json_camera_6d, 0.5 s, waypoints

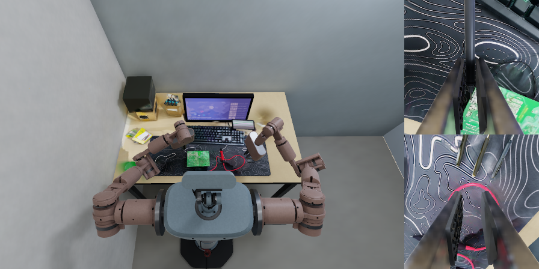R 286 132 1358, -14 46 88, 33 86 -39, 16. L -119 82 1379, -1 41 91, 90 -39 19, 8. Camera 1321, -1 -50 -86
{"right": {"position": [0.286, 0.132, 1.358], "rotation": [0.932, -0.234, 0.275, 0.331, 0.857, -0.394], "gripper": 0.016}, "left": {"position": [-0.119, 0.082, 1.379], "rotation": [-0.437, -0.824, 0.362, 0.900, -0.394, 0.188], "gripper": 0.008}}

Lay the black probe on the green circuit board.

{"right": {"position": [0.171, 0.172, 1.303], "rotation": [0.403, -0.842, 0.358, 0.903, 0.429, -0.007], "gripper": 0.029}, "left": {"position": [-0.075, 0.152, 1.340], "rotation": [-0.067, -0.889, 0.454, 0.995, -0.095, -0.038], "gripper": 0.000}}
